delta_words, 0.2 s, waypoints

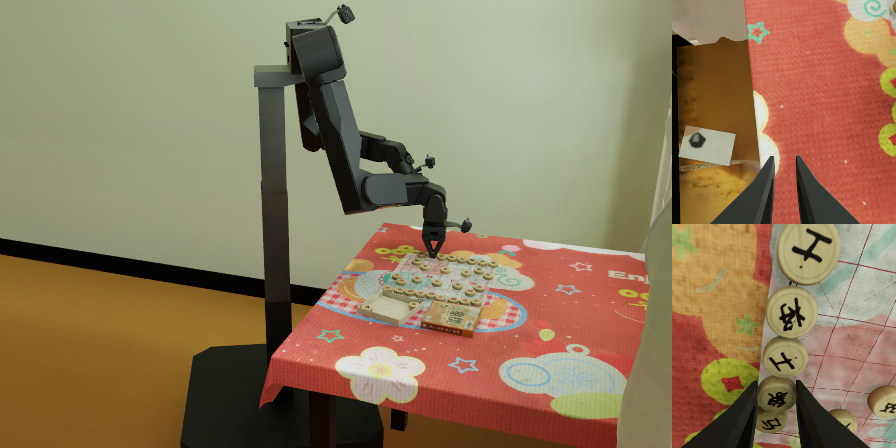R 286 776 1883, 0 100 0, -19 0 -98, 27. L 273 686 2119, 50 83 -25, -44 0 -90, 16. Base. Camera 797, 0 34 94, 100 0 0

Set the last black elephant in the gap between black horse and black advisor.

R away 1 tipaway 0 close 3 L down 1 tipaway 0 B500500499
